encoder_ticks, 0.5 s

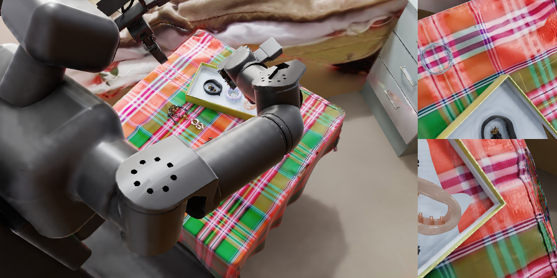R joints -82 -12 116 -67 -152 -4 -56, 576 -67 33, 40 -14 -91, -35 -94 0, 43. L joints -61 59 -62 -103 106 65 36, 465 240 133, 34 -15 -93, -43 -90 0, 59. Camera -86 -389 990, 40 32 -86, 62 -79 0
1116,1908,3370,1283,323,2000,1409,43,1359,2725,1343,873,3253,2789,2454,59

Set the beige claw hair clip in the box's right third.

1150,1908,3335,1308,363,2015,1402,56,1359,2725,1343,873,3253,2789,2454,60
